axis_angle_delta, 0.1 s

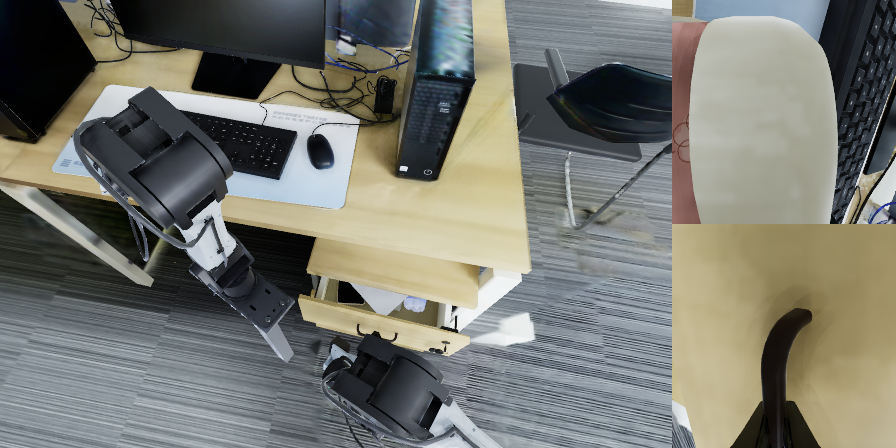R 126 52 -219, 79 34 -51, 47 21 86, 9. L 99 602 48, 53 46 -71, 49 51 70, 17. Camera -87 10 683, 40 30 -87, 60 -80 0

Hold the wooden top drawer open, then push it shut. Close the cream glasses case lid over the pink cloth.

right position: -3.9 -1.9 0.0; rotation: -0.75 0.64 0.19 2.4; gripper: 0.0
left position: 0.7 0.3 1.4; rotation: 0.78 -0.47 -0.40 7.1; gripper: 1.7
